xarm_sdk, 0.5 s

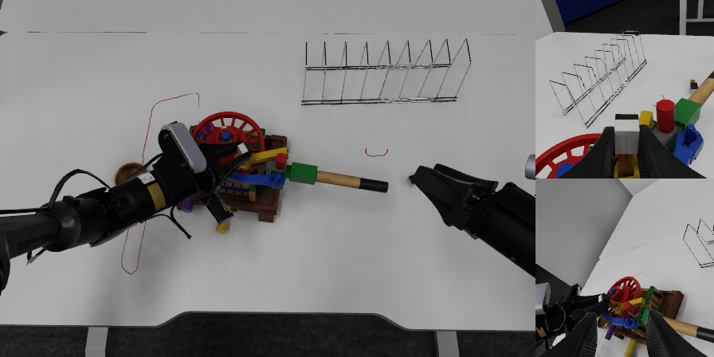R 255 -202 294, 71 65 -26, 35 -64 -68, 33. L 344 45 173, 56 -79 -25, -83 -54 -18, 14. Camera -7 -10 853, 42 1 -91, 2 -100 -1
right.set_servo_cartesian([254.7, -201.6, 294.4, -110.5, -43.2, -33.1])
right.set_gripper_position(280)
left.set_servo_cartesian([344.3, 45.2, 173.1, -144.7, -72.1, -91.1])
left.set_gripper_position(121)

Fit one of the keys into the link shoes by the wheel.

right.set_servo_cartesian([254.6, -201.5, 294.1, -110.5, -43.2, -33.1])
right.set_gripper_position(284)
left.set_servo_cartesian([343.2, 44.5, 170.8, -143.9, -72.0, -91.7])
left.set_gripper_position(0)
